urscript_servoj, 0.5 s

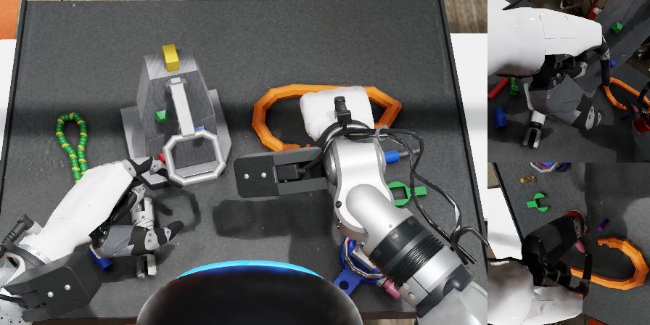R joints -46 -27 40 13 -54 34 42, 393 -104 61, 3 4 -100, 100 7 3, 34, tips 5 75 184, -5 127 180, -14 82 116, -32 84 115, -51 89 116. L joints 2 30 1 -8 9 -13 -26, 286 68 131, 13 -90 -41, -97 -3 -25, 37, tips -3 -71 184, -12 -126 180, -21 -81 116, -38 -83 114, -56 -87 113. Camera 2 17 861, 42 -3 -91, -1 -100 3
servoj([-0.8092, -0.4631, 0.7066, 0.2316, -0.9494, 0.5872, 0.7416]) # right
rq_move(165) # right
set_thumb([0.005, 0.075, 0.184]) # right
set_index([-0.005, 0.127, 0.180]) # right
set_middle([-0.014, 0.082, 0.116]) # right
set_ring([-0.032, 0.084, 0.115]) # right
set_little([-0.051, 0.089, 0.116]) # right
servoj([0.0269, 0.5310, 0.0194, -0.1390, 0.1656, -0.2222, -0.4536]) # left
rq_move(156) # left
set_thumb([-0.003, -0.071, 0.184]) # left
set_index([-0.012, -0.126, 0.180]) # left
set_middle([-0.021, -0.081, 0.116]) # left
set_ring([-0.038, -0.083, 0.114]) # left
set_little([-0.056, -0.087, 0.113]) # left

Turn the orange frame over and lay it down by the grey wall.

servoj([-0.8975, -0.2823, 0.6643, 0.5025, -0.9100, 0.6585, 0.6504]) # right
rq_move(173) # right
rq_move(138) # left
